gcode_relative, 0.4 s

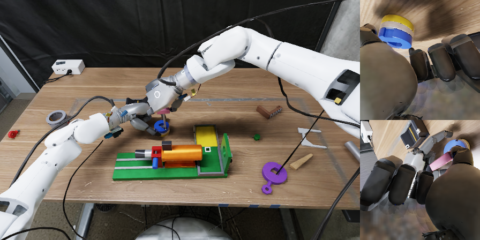R 572 81 135, 60 4 -80, 9 -100 2, 44, tips -60 -139 229, -58 -195 228, -27 -140 130, -8 -146 122, 9 -152 116. L 577 109 29, -7 -53 -85, 99 -13 0, 72, tips -69 131 219, -71 217 218, -28 152 127, -8 158 118, 9 162 111. Camera 64 4 642, 67 3 -74, 2 -100 -2

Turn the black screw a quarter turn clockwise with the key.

T1 G91 G1 X0.0 Y0.0 Z0.0 A0.0 B0.0 C0.0 S34.8
T2 G91 G1 X-0.5 Y-3.4 Z-5.0 A-0.1 B0.1 C0.2 S46.7
T2 M100 (thumb) 4.1 9.2 0.3
T2 M100 (index) 3.2 -7.4 0.8
